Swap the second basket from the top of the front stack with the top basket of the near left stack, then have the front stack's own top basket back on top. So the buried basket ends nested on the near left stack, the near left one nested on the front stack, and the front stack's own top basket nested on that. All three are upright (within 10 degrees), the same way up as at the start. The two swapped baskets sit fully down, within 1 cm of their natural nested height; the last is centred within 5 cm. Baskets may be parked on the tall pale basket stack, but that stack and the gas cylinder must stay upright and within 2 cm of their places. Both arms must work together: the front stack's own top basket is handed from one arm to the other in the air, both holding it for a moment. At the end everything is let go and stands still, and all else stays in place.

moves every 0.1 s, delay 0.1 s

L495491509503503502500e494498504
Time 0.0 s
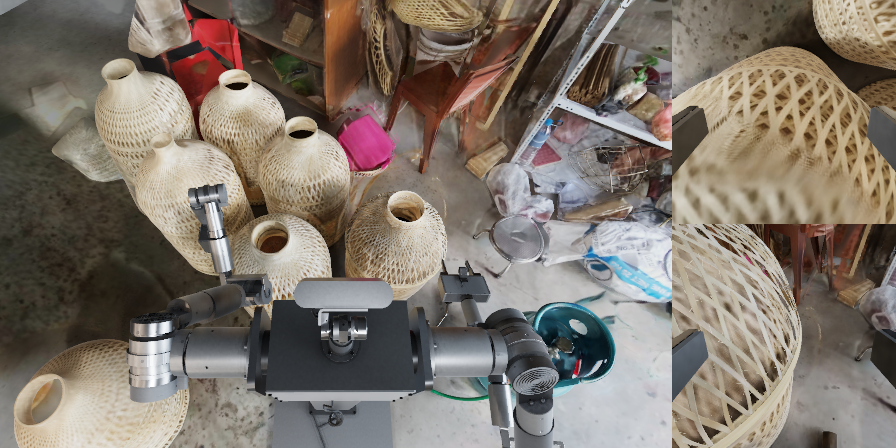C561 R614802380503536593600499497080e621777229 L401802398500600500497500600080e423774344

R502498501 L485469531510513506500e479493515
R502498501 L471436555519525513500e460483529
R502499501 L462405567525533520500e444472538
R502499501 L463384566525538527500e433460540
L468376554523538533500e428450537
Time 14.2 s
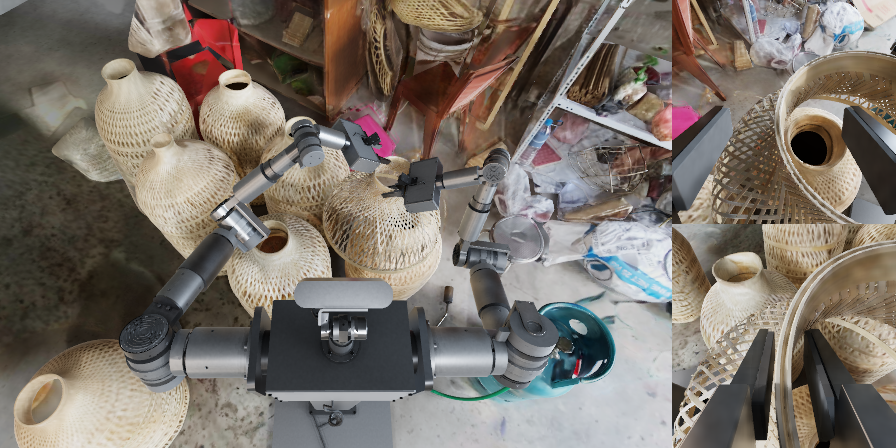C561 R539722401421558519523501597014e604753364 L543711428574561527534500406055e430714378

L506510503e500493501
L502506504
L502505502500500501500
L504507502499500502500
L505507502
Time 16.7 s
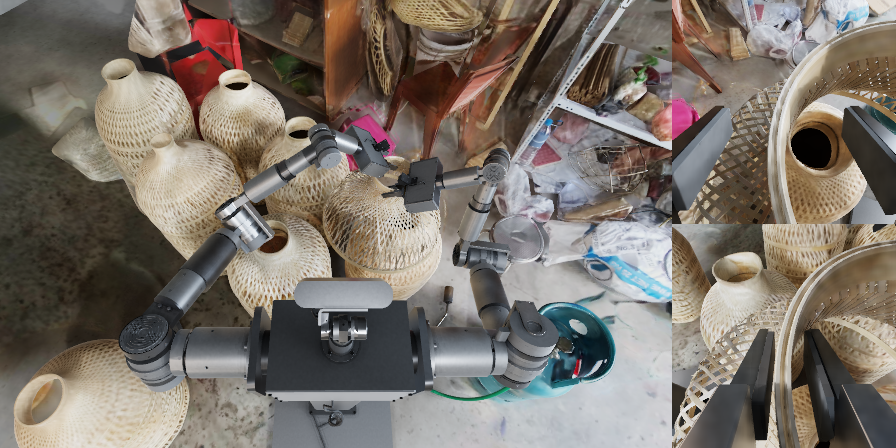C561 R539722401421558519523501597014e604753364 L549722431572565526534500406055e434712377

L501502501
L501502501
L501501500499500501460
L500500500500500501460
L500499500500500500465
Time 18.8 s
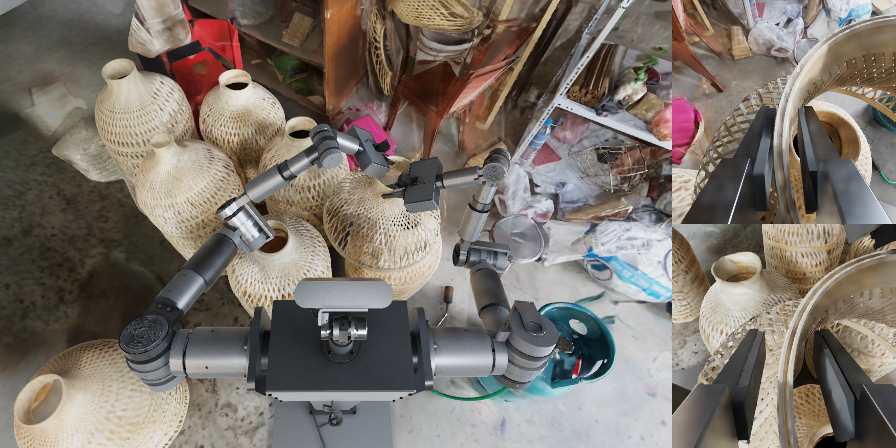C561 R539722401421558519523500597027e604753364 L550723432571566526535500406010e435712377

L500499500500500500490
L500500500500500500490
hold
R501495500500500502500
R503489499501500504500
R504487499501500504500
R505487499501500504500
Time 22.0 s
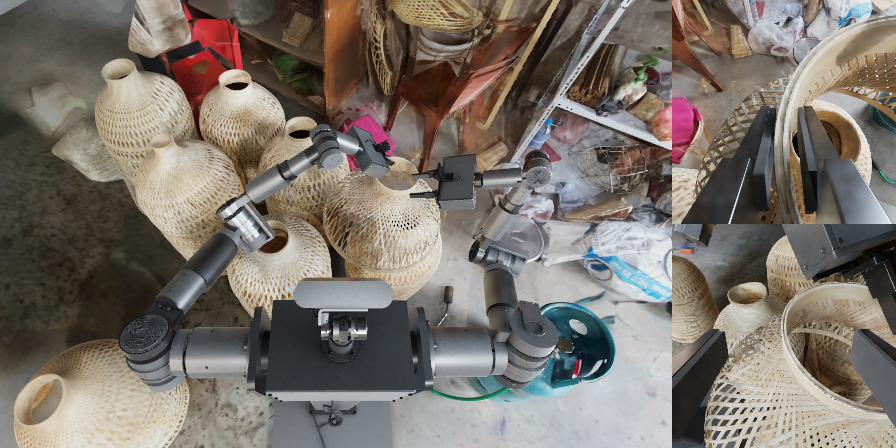C561 R557707397413544521523500597060e617750365 L550724432571566526535500406010e435712377

Re505501498
hold
hold
hold
L491489504500498497490e492502502
L468465513502495493490e475508505
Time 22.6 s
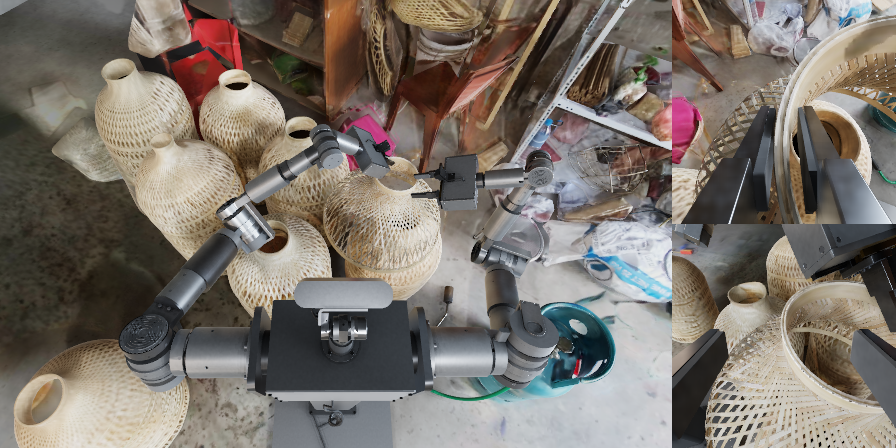C561 R558707397413544521523500597060e618750364 L549722431572565526535499406010e432712377

L448448520505492490490e462511507
L454457517505492491490e467510505
L478482508502496496490e484505502
L494498502
hold
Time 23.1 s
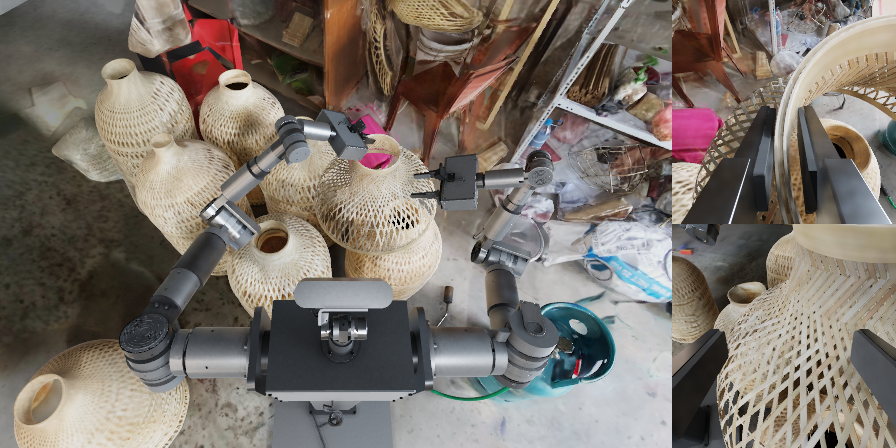C561 R558707397413544521523500597060e618750364 L533706438575555537544500410010e421715379

hold
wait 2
L486498509501498501490e493500501
L446491531502490502490e476502502
L392483553504479503490e454504503
L342474562505469504490e435505500
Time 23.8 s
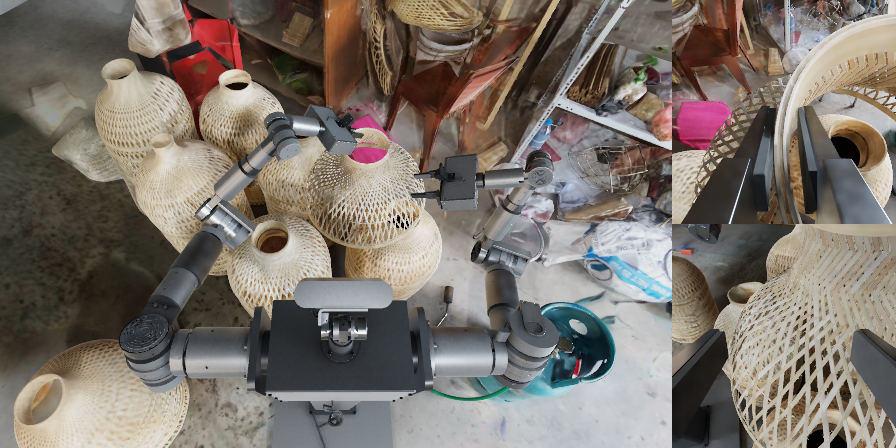C561 R558707397413544521523500597060e618750364 L510702449567555549557504418010e413716379

L395483538503479503490e457501499
L378478529503476502490e452500495
L314464523505463502490e432500489
L373474511504475501490e453500491
L379474494504476500490e457498488
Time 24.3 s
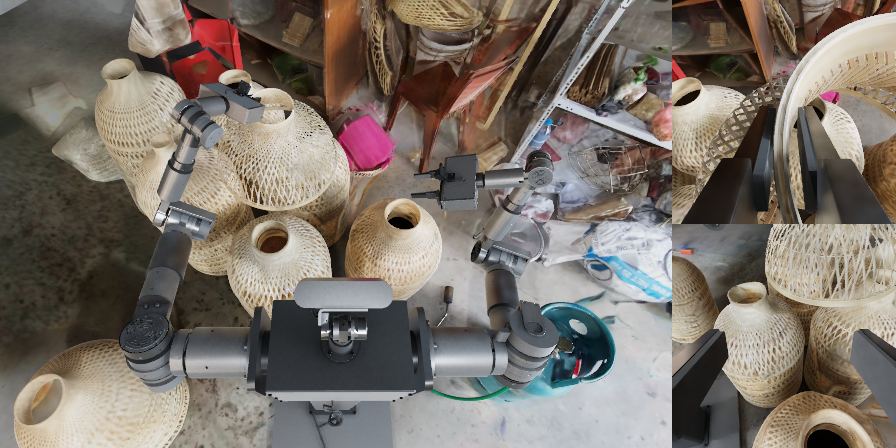C561 R558707397413544521523500597060e618750364 L436688465531553579590511457010e385717377

L342467478505466500490e446497482
L399478483504479500490e464497487
L428483480503485499490e473497489
L436486479502485499490e478498490
L466492489502492500490e488498494
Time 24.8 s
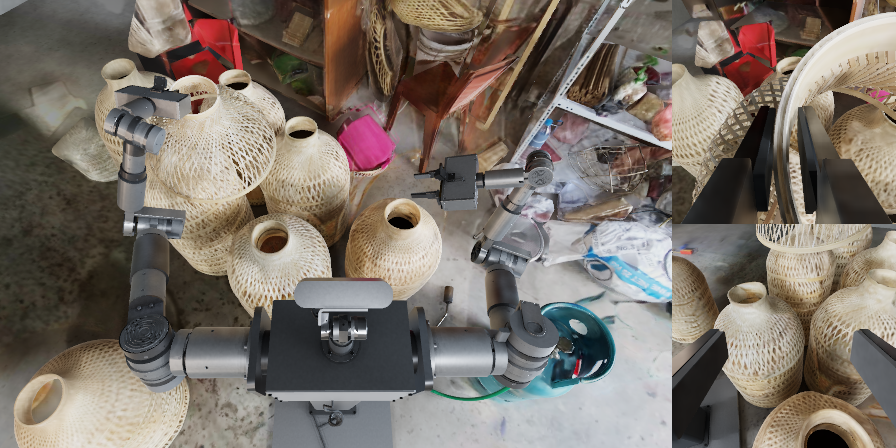C561 R558707397413544521523500597060e618750364 L383677454497548587599512497010e369716371

L494498498
hold
hold
hold
L496499502e502502501
L487497509502499498490e508506503
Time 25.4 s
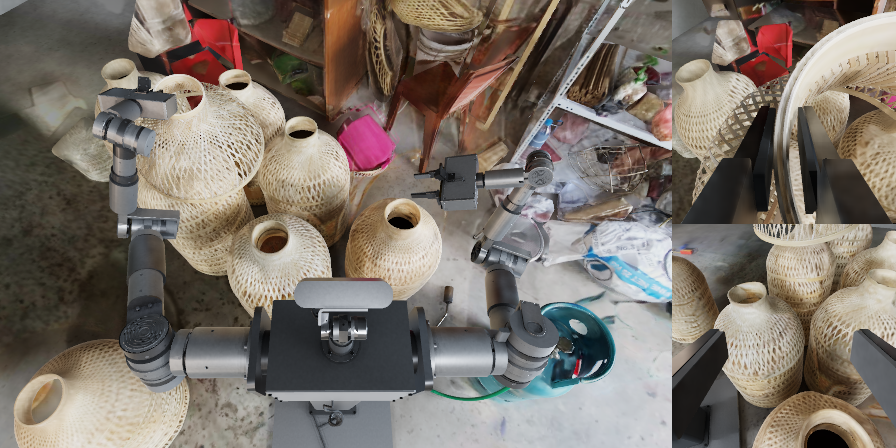C561 R558707397413544521523500597060e618750364 L381677454496548588599512498010e368717370

L474498517504497495490e516513504
L463506523504495494490e524518506
L454520526503493493490e531522506
L450539526500493493490e537525506
L450560523496493494490e540525504
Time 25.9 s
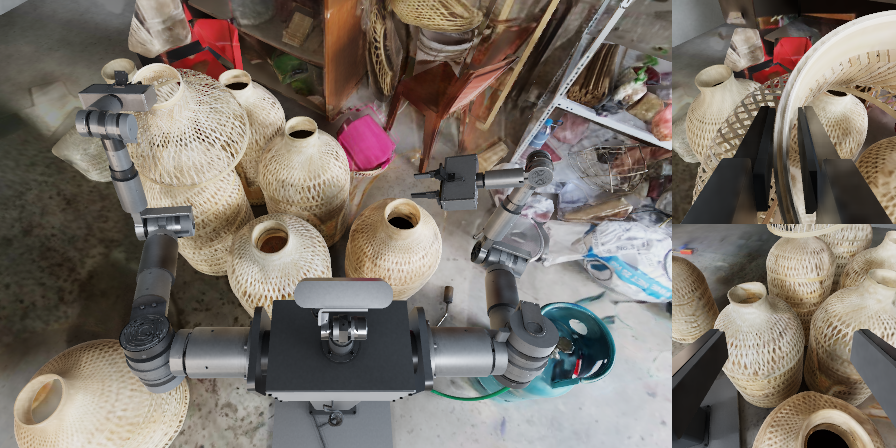C561 R558707397413544521523500597060e618750364 L358683466490542590600504509010e379725372

L458576519493493495490e540524502
L469585514491495496490e538522500
L482583509490497496490e534518499
L492569505492498497490e527513498
L498543502495500499490e517508498
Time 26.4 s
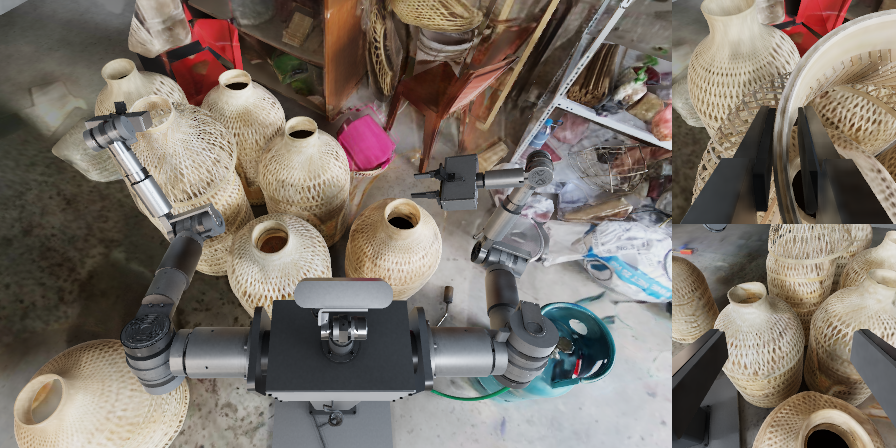C561 R558707397413544521523500597060e618750364 L342722472485555582598501518010e396734373

L501518500e506503499
L501503500
hold
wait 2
R500506503499502501500e500507496
R499524512498507501500e502522486
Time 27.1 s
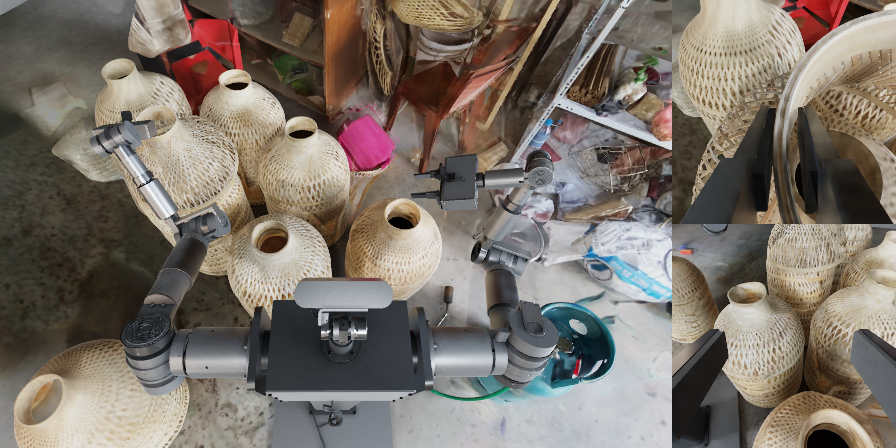C561 R557707397413544521524501597060e618754361 L342727472485557581598500517010e399736373

R500549520496512500500e505540471
R504570522495516498500e507552457
R509586519494518496500e508558444
R513592511495518494500e508556435
R516593501496516493500e508550430
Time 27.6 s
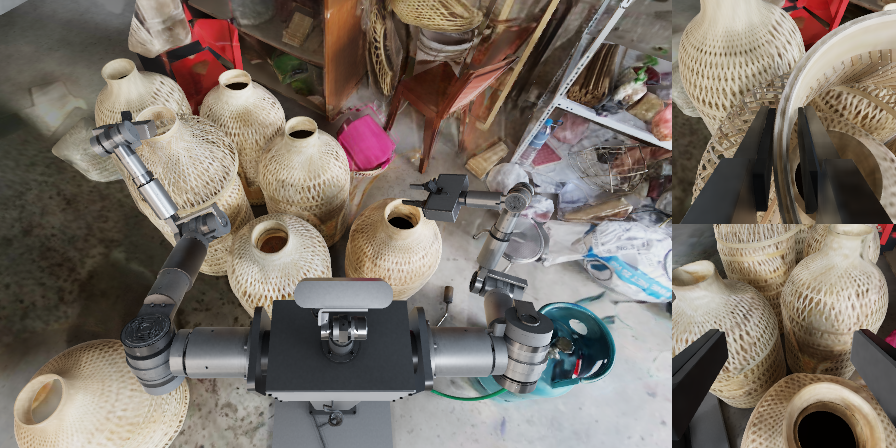C561 R561742409424549544552504585060e621774342 L342727472485557581598500517010e399736373

R516582493496513493500e507540433
R515564489497510493500e506526447
R509539490498506495500e504515466
R503516494498502498500e502505487
R500504498
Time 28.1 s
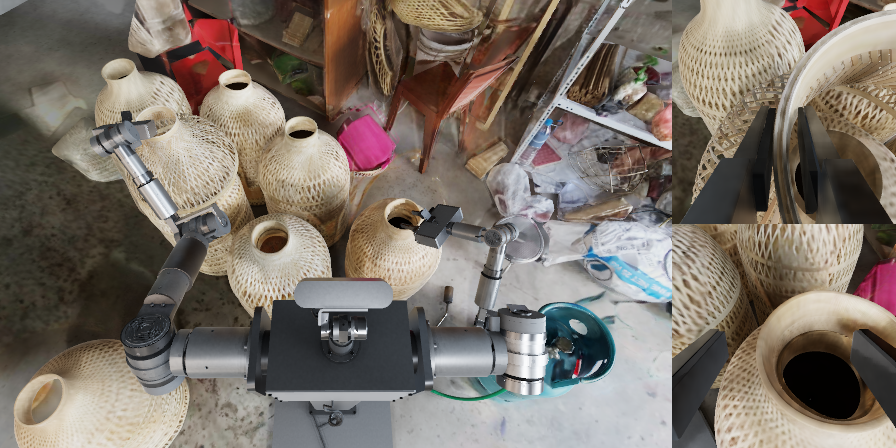C561 R567769406437557553565501576060e623788318 L342727472486557581598500517010e399736373

hold
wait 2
R496504501500500500494 L500502500
R493509501500500500494 L500505501
R492511500 L500506500
R491511500 L501506500e491509496
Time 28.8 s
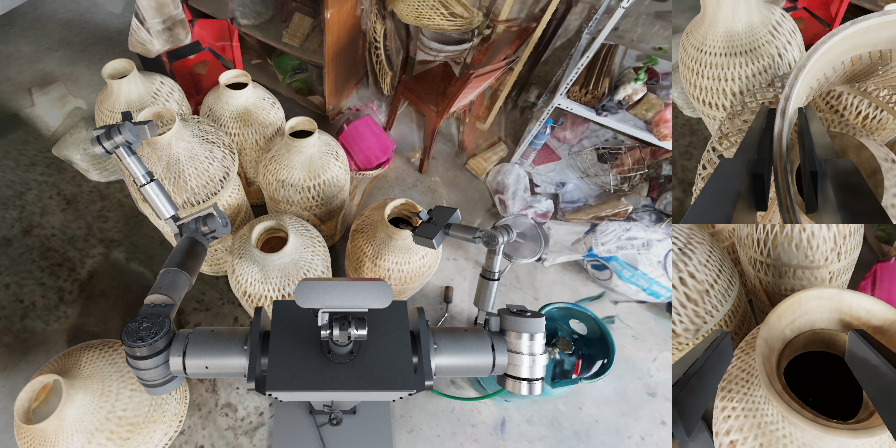C561 R565771406438557553565500576055e622789317 L342728472485557581598501517010e399737372

R491511501 L500505500e489510495
R491511501 L499507499
R492510501 L499506500
R492510501 L500506500
R492511502 L500506500
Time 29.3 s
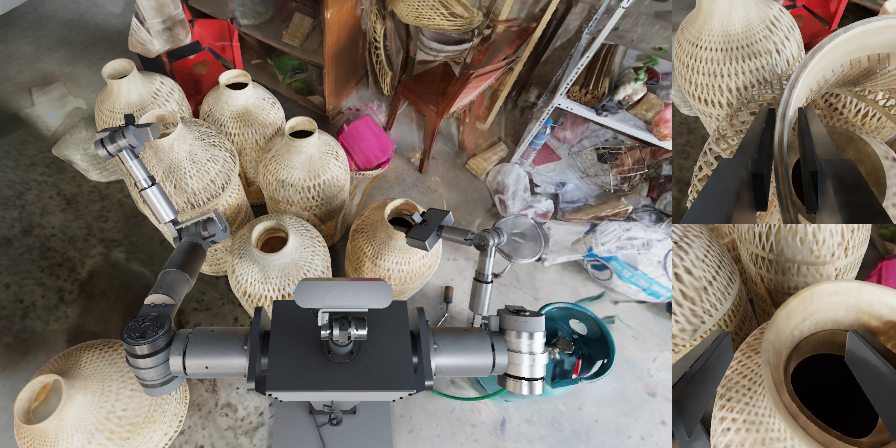C561 R561776407438557553565501576055e620791314 L343730473486557581598500518011e397740371

R492511502 L500506500e492507496
R493511502 L500506500e491508495
R493511503 L498507499
R493510503 L499506500
R493510503 L500505500
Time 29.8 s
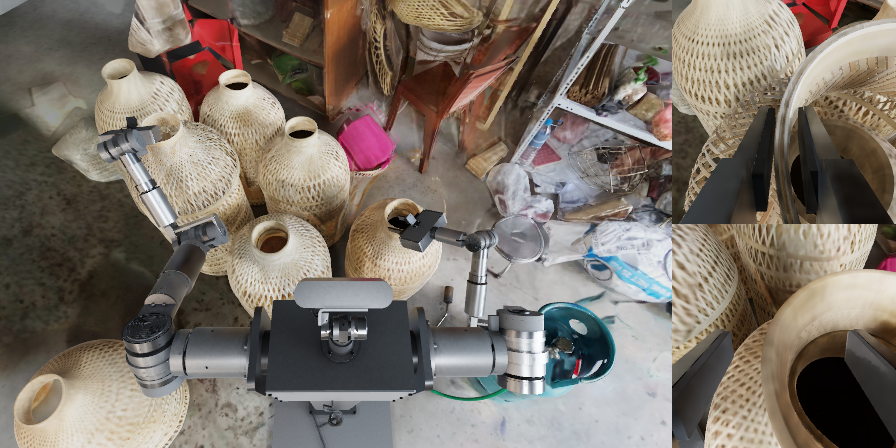C561 R557782409438557553565501576055e617792311 L343733473486557581598500518011e395743369

R493511504 L500506500
R494511504 L500506500
R495509503 L500505500
R495507502 L500504500e494505497
R496506502 L500503500500500499490e493504497
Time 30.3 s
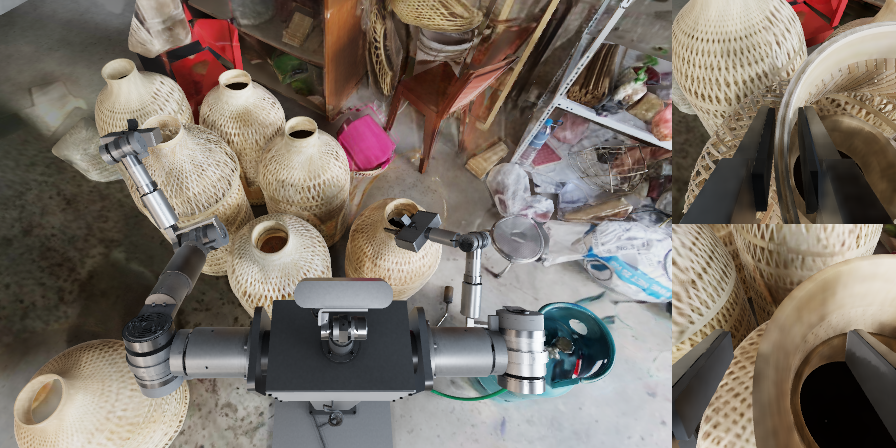C561 R554787411438557553565501576055e615793310 L343736473486557581599500517011e395745368

R498505501 L498503499
R499502500501500500460 L499502499499500500522
R499501500501500500460 L500501500500500500522
R500501500500500500466 L499500500500500500510
R500500500499500500481
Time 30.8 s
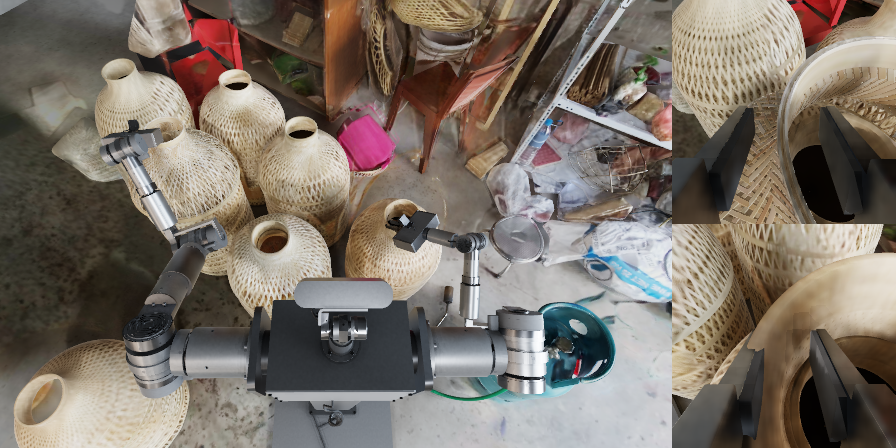C561 R554788412438556554565499576016e615793309 L343736473486557581598499517032e394746368

R500500500500500500485
R500500500500500500485
R500501499500499500485
R500499500 L500496499
R500498500 L500491499
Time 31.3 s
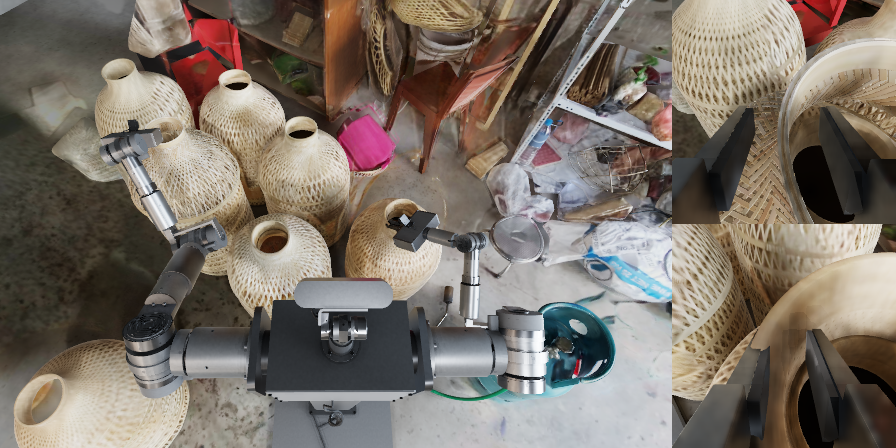C561 R554788412438556554565500576016e615793309 L343736473486557581598499517032e394746368

R500497500 L500491499
R500493500 L500489498
R500489500 L501487497
R500487501 L501485497501500501540
R500485501500501500487 L501485496501500500540e492497500
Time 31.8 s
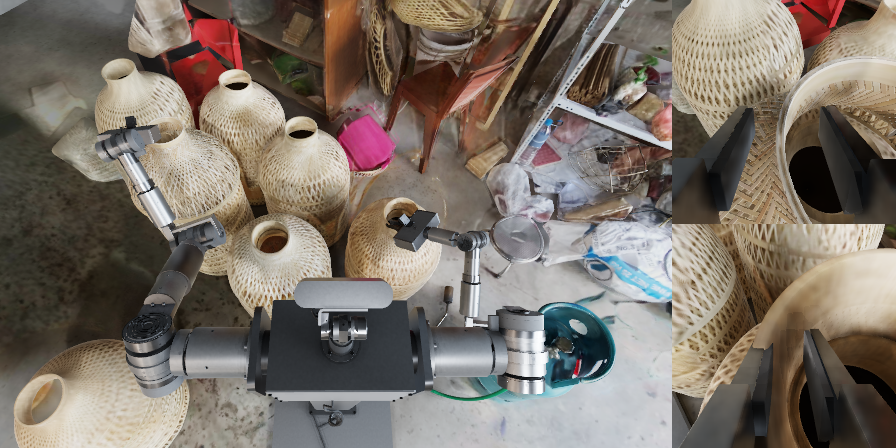C561 R553785411437557553565500576013e615792311 L343730471486557581599499517051e393743369

R500486501500500500488 L501487495500500500528e491496500
R500487501500500500488 L498487494500499501508
R500493501 L500492497
R500497502 L500497500
hold
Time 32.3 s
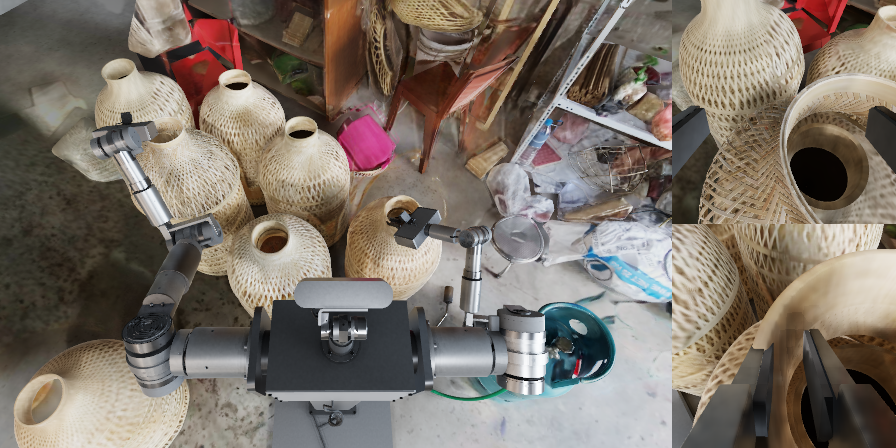C561 R553781411438558552565501576013e614791315 L343725469486557581598499518079e391741369

hold
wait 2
R500495502501499500490e498499504
R500484507502498499490e489495516
R498468513503497498490e478488533
R495452515504495498490e469480546
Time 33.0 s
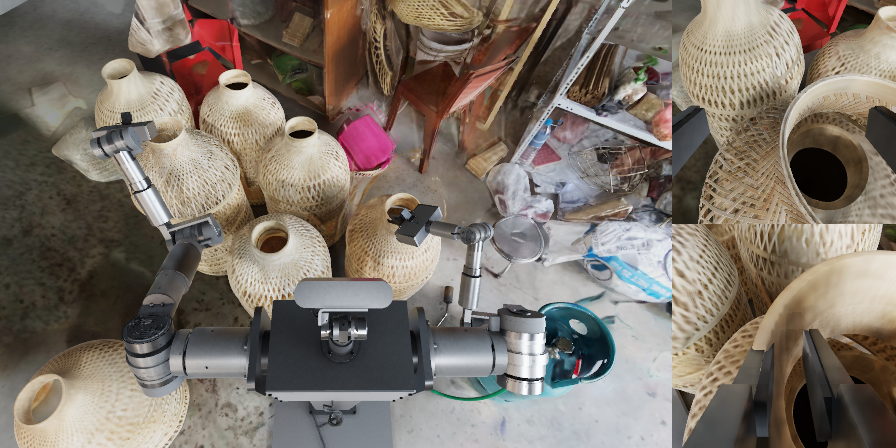C561 R554776414438559552563498578012e609787323 L343725469486557581598499518079e391741369

R492439513504493498490e461471555
R489432508504490499490e456461559
R485427499504487500490e454453556
R482428489504486500490e454447551
R480432480504485500490e456444542
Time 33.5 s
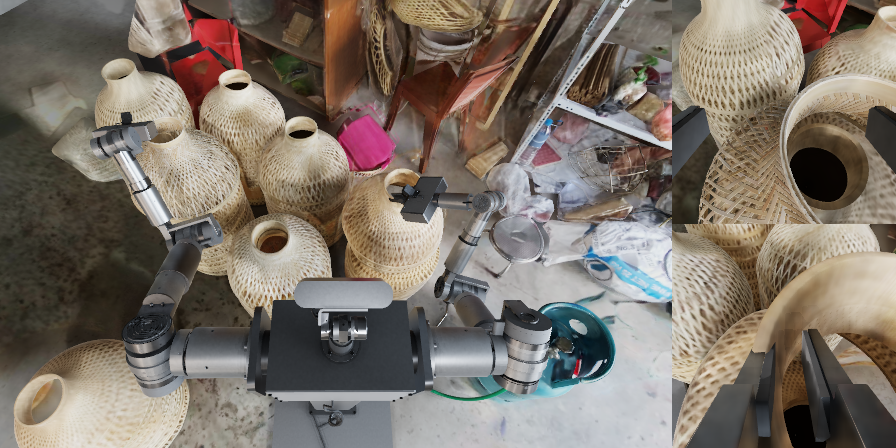C561 R550747415432559543548492587012e591772346 L343725469486557581598499518079e391741369

R480439474503484500490e460445534
R482450473502485500490e467451525
R486462477502488500490e475462516
R492477485502492500490e485477508
R497490494501497500490e494490503
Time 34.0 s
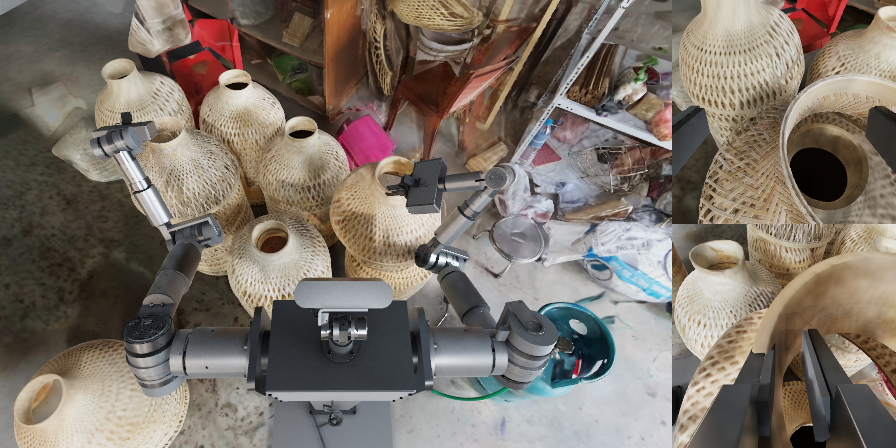C561 R542721402423559526523488597012e574749361 L343725469486557581598499518079e391741369

R499498499
hold
hold
hold
hold
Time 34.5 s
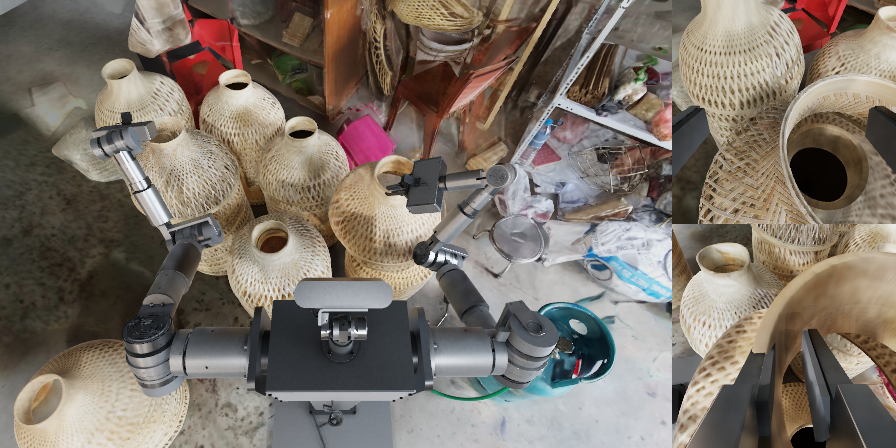C561 R541721402424559526523488597012e573747362 L343725469486557581598499518079e392741370

L509496504500502500500e501498501
L534487515502507500500e505495503
L568475527505514500500e511493506
L602466533506521500500e516489508
L633459530507526500500e521485510
L658456519507530500500e526483511
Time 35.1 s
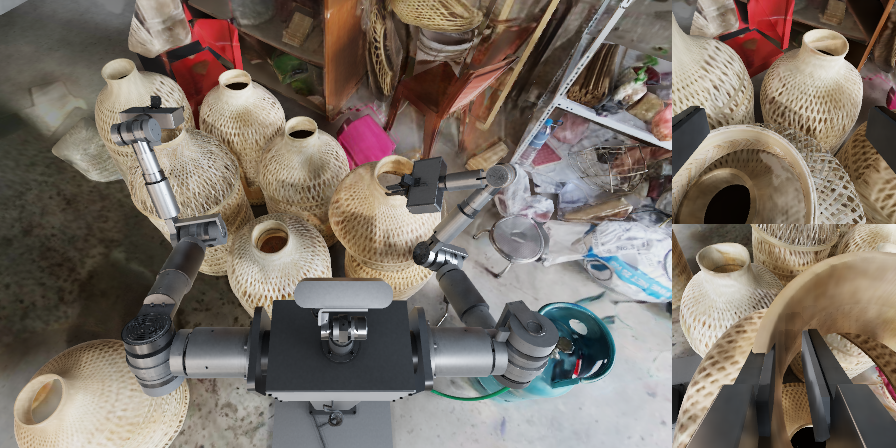C561 R541721402424559526523488597012e573747362 L377713481506551586600499493079e396737372

L677459501505533501500e530480511
L605477495503520501500e519487507
L608481481502521501500e520487506
L659480458501531501500e528480507
L606487468501520502500e521486505
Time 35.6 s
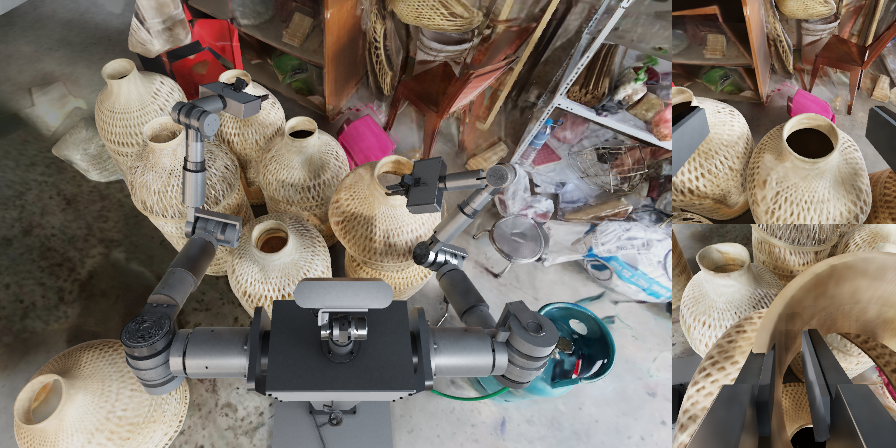C561 R541721402424559526523488597012e573747362 L463696474553545572580501440079e409728377

L597494457499519503500e521485503
L632498429497528504500e528480504
L635504413497530505500e532479502
L608511415497525506500e528482501
L581515425497519506500e524485499
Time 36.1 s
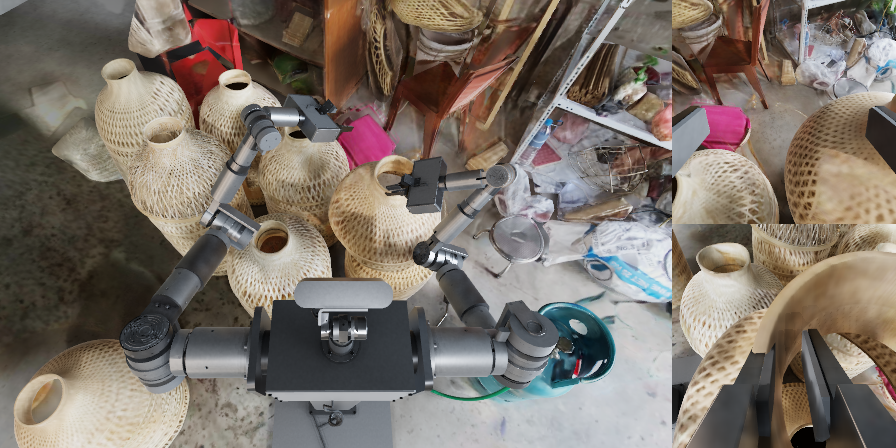C561 R541721402424559526523488597012e573747362 L521697439575552541547501412079e422720378

L555513442497514505500e518489499
L530509465498509503500e511493499
L511503486500503501500e504498500
L502500498
hold
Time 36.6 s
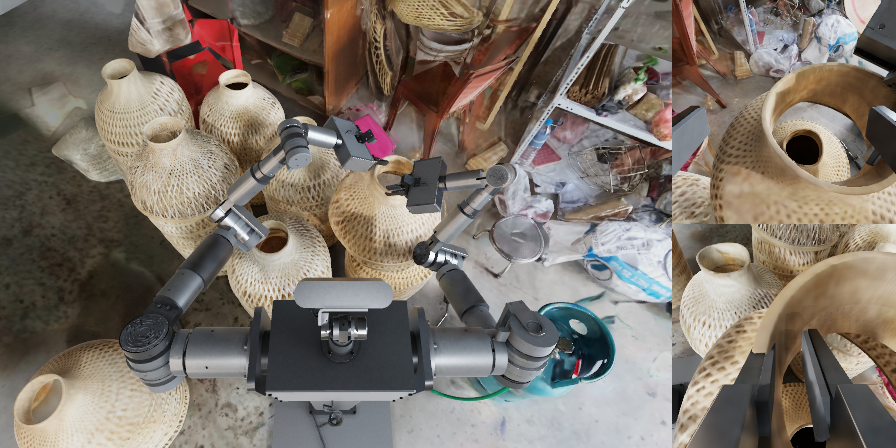C561 R541721402424559526523488597012e573747362 L537701422577557528534501406079e429716378

hold
hold
L503505502499500500475
L505510505499500501475
L506512505500500501491
L506511505e496497502
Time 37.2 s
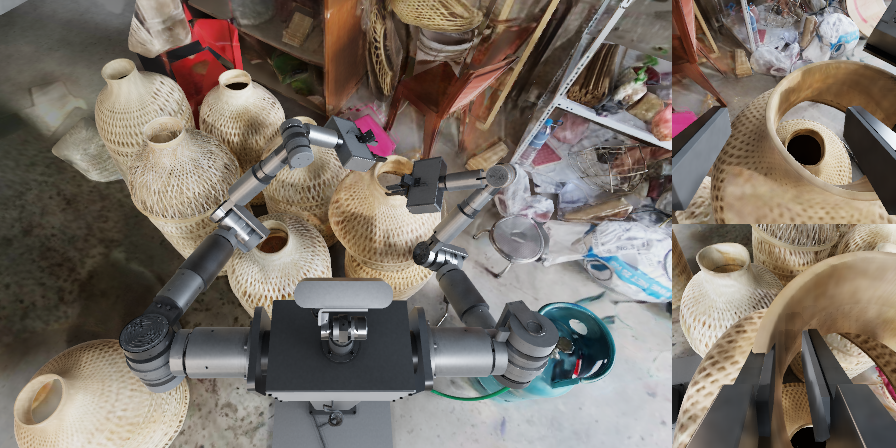C561 R541721402424559526523488597012e573747362 L538704424577558528534500406055e429716378

L506512505499500501500e495495502
L504512506
L506511505
L507511504500500501500
L507512504e500496501
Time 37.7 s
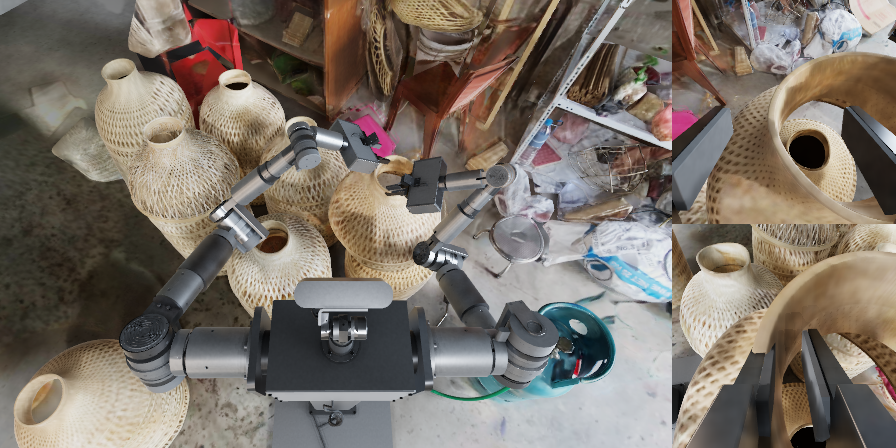C561 R541721402424559526523488597012e573747362 L542710427576559528535500406055e429716378

L507510503e499496501
L503506502500500501500
L502507502
L504508503500500501500
L504507502
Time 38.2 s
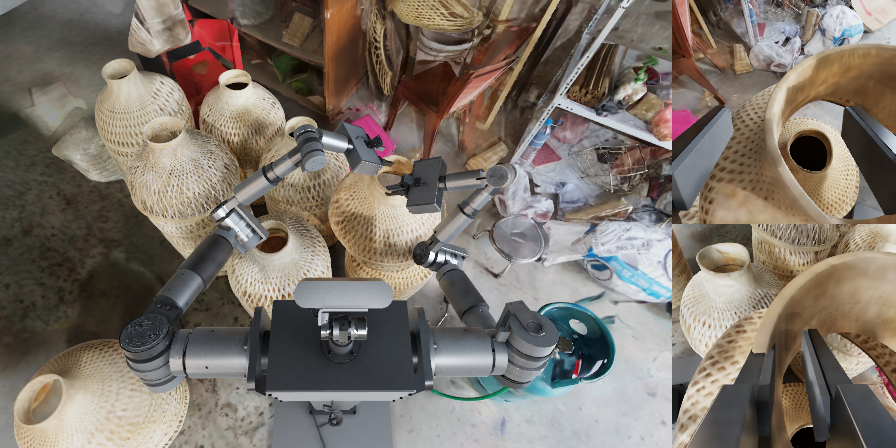C561 R541721402424559526523488597012e573747362 L544714428575560528535501406055e429715378

L505506501
L504506501e499496501
L504506501500501501500e499495501
L502506503
L503504502
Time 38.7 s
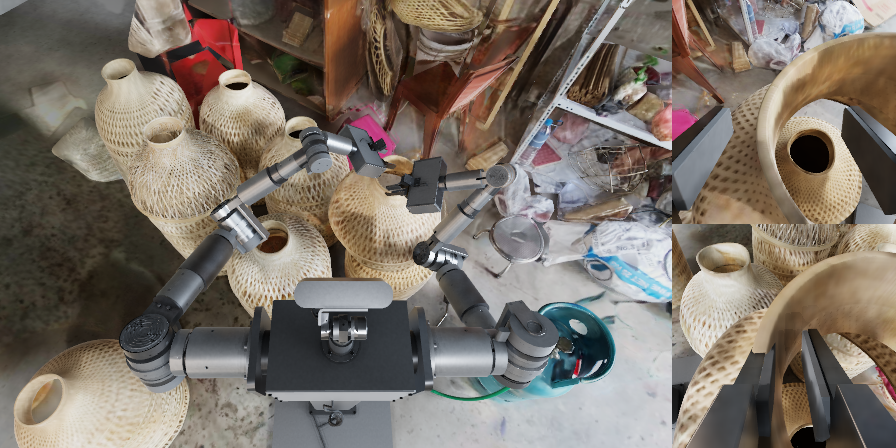C561 R541721402424559526523488597012e573747362 L547718429575561528534501406055e430715378

L503504501
L503504500
L502504500
L502504501
L502503501499500501500
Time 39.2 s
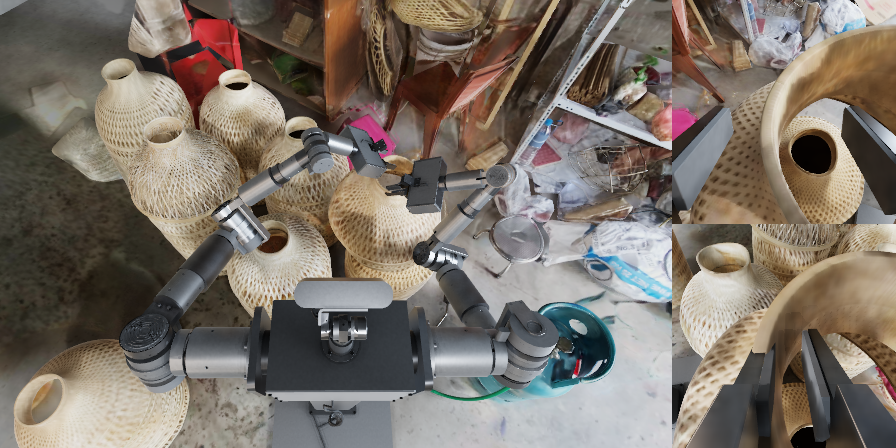C561 R541721402424559526523488597012e573747362 L548719430575560527534501406055e431715378

L501502500
L502501500
L502502500
L501502500
L501502501
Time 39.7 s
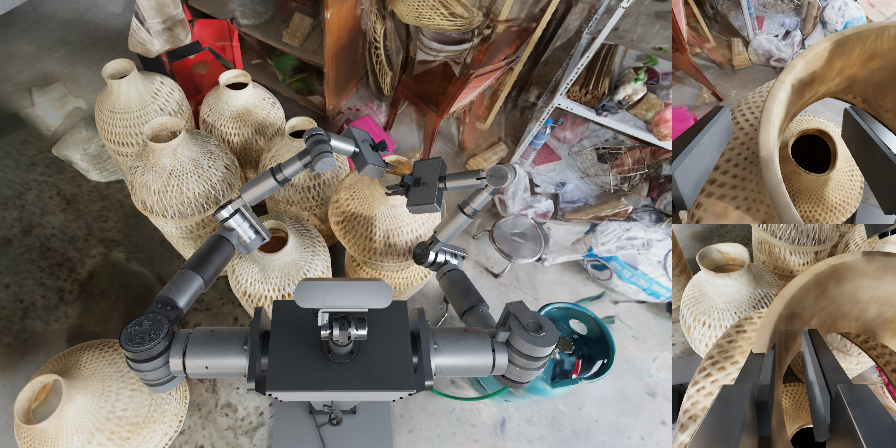C561 R541721402424559526523488597012e573747362 L548720430574561527534501406055e432715377

L501502501
L501502500
L502502500
L502503500
L501503501
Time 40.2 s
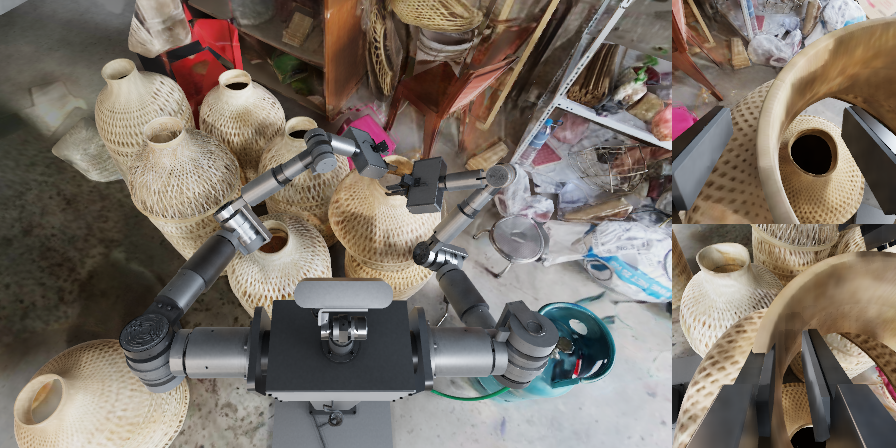C561 R541721402424559526523488597012e573747362 L549721430574561527534501406055e432716377

L501502501
L501502500
hold
L501500500500500501460
L501500500500500500460
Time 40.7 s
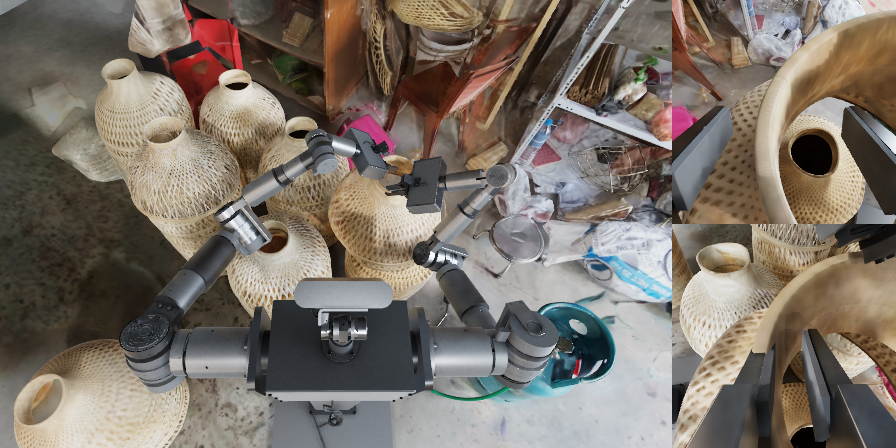C561 R541721402424559526523488597012e573747362 L550722430574562527534500406035e432716377

L500500500500500500465
L499501500500500500480
L500499500501500500486
L500500500500500501486
L500500500500500500486
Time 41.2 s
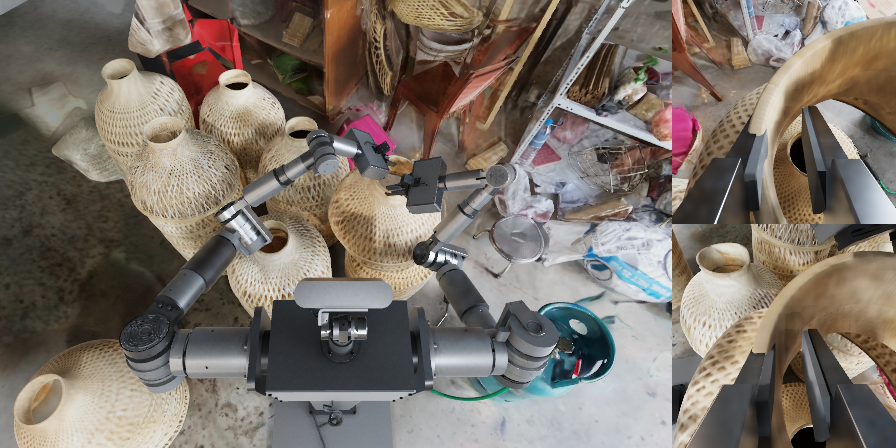C561 R541721402424559526524489597012e573747362 L550722430574561527534500406014e433716377

hold
hold
hold
hold
R500500500500500500521
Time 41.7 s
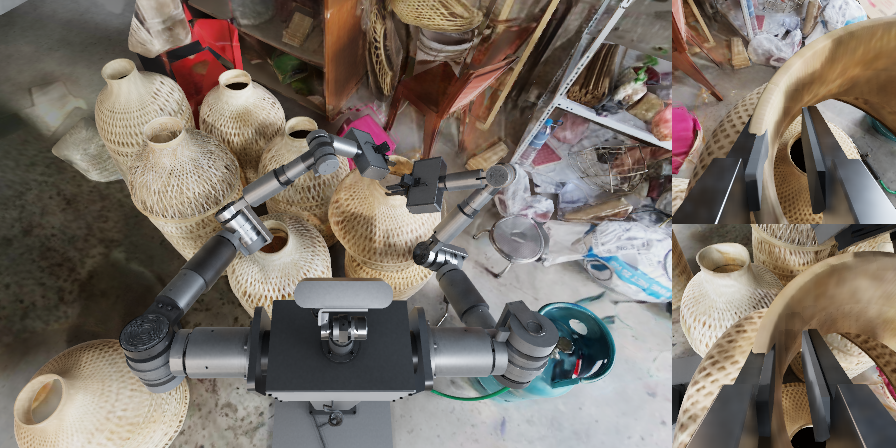C561 R541721402424559526523488597012e573747362 L550722430574561527534501406014e433716377

R500500500500500500521
R500500500499501500510 L501500500499500500489
L501500500500500500489
L500500500500499500489
hold
